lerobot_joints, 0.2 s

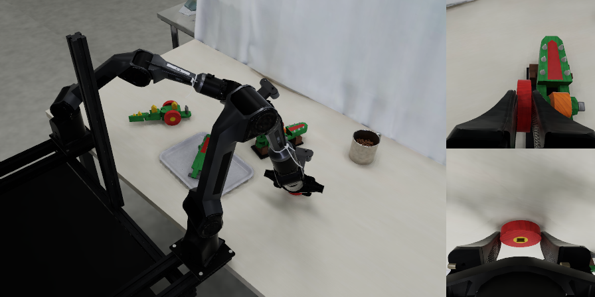R joints -33 107 -33 -68 -26 33, 343 -318 21, 56 24 -80, -39 92 0, 55. L joints -50 144 -118 40 36 -58, 466 -127 79, 68 -21 -70, -30 -95 0, 14. Camera -424 -796 967, 52 52 -68, 71 -70 0
{"right_j1.pos": -33.3, "right_j2.pos": 107.1, "right_j3.pos": -33.3, "right_j4.pos": -68.1, "right_j5.pos": -25.8, "right_j6.pos": 32.7, "right_grip.pos": 55, "left_j1.pos": -50.1, "left_j2.pos": 143.7, "left_j3.pos": -118.2, "left_j4.pos": 40.3, "left_j5.pos": 36.2, "left_j6.pos": -58.1, "left_grip.pos": 14}

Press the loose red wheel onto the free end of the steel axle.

{"right_j1.pos": -33.4, "right_j2.pos": 106.7, "right_j3.pos": -33.4, "right_j4.pos": -69.9, "right_j5.pos": -25.7, "right_j6.pos": 34.3, "right_grip.pos": 14, "left_j1.pos": -50.1, "left_j2.pos": 143.7, "left_j3.pos": -118.2, "left_j4.pos": 40.3, "left_j5.pos": 36.2, "left_j6.pos": -58.1, "left_grip.pos": 0}
